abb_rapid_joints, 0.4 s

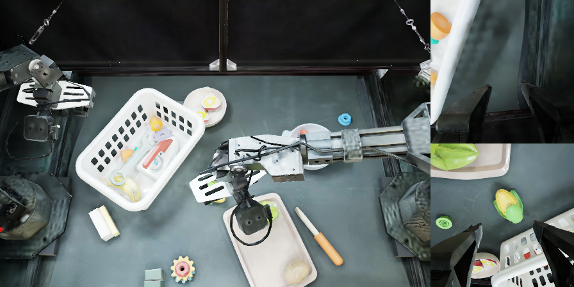R joints -3 20 -4 -4 68 -115, 33 3 122, 8 10 -99, -43 90 6, 61. L joints 57 -22 41 3 68 149, 206 347 137, 6 1 -100, 6 100 1, 35. Camera -222 7 851, 44 1 -90, 1 -100 -1
T_ROB_R: MoveAbsJ [-2.6,19.6,-4.4,-4.3,67.9,-115.2], vmax, fine, tool0;
T_ROB_R: g_MoveTo 61.1;
T_ROB_L: MoveAbsJ [57.1,-21.8,41.2,2.8,68.0,148.7], vmax, fine, tool0;
T_ROB_L: g_MoveTo 35.1;

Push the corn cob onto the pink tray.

T_ROB_R: MoveAbsJ [-4.5,22.1,-7.3,-5.0,66.5,-135.6], vmax, fine, tool0;
T_ROB_R: g_MoveTo 61.3;
T_ROB_L: g_MoveTo 35.9;
